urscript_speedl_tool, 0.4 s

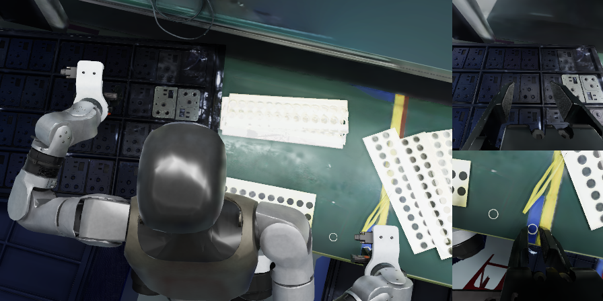R 293 1133 124, 1 87 50, 100 2 -5, 15. L -254 1052 457, 5 70 71, 100 0 -8, 57. Camera 1151, 0 96 29, 100 0 0

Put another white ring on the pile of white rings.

speedl(in_tool([0.001, 0.001, 0.000, -0.01, 0.00, -0.03]), a=5) # right
rq_move(160) # right
speedl(in_tool([0.000, 0.000, 0.000, 0.00, 0.00, 0.00]), a=5) # left
rq_move(79) # left
